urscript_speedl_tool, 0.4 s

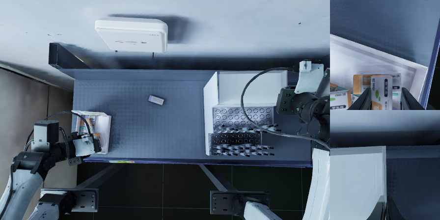R 319 660 102, 1 88 47, 100 0 -2, 3. L -268 851 -56, 51 85 12, 26 -2 -97, 30. Camera 900, -2 100 8, 100 2 0

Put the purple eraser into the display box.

speedl(in_tool([0.000, 0.000, 0.000, 0.00, 0.00, 0.00]), a=5) # right
rq_move(254) # right
speedl(in_tool([0.087, 0.003, -0.015, 0.07, -0.01, -0.12]), a=5) # left
rq_move(175) # left
